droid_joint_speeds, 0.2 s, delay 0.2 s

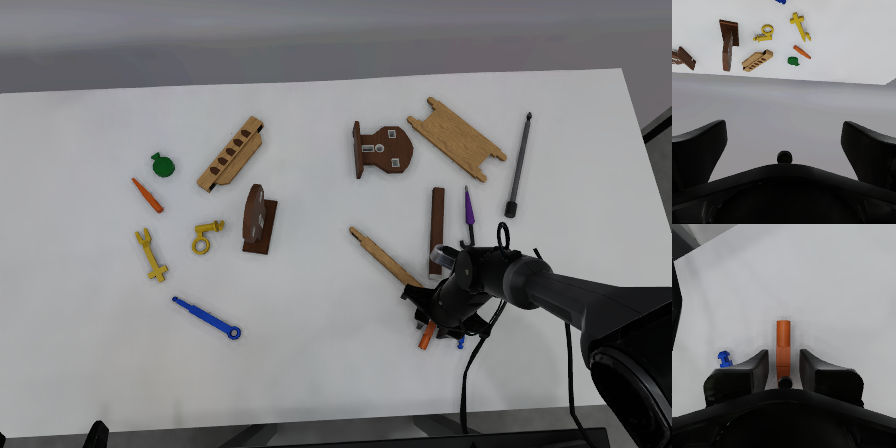R joints 17 126 -54 24 37 29, 240 -145 15, -24 14 -96, 47 88 1, 29. L joints 3 0 -26 -2 62 0, 116 306 303, 85 1 -53, -5 100 -5, 99. Camera 177 18 774, 31 -1 -95, -3 -100 0

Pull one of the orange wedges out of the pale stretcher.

[0.00, 0.00, 0.00, 0.00, 0.00, 0.00, 0.71, -0.05, 0.10, -0.05, -0.04, 0.00, -0.04, 0.00]
